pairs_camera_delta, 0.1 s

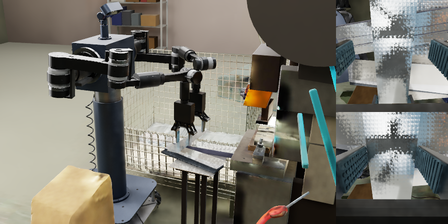R 78 148 1902, 0 94 34, 85 18 -50, 60. L 139 93 1993, 0 94 34, 85 18 -49, 84. Camera 880, 0 -94 -34

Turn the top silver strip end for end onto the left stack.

R: grip=-14 | L: position x=+1 y=+15 z=+5 rotation rx=-0.2 ry=+0.4 rz=+0.1
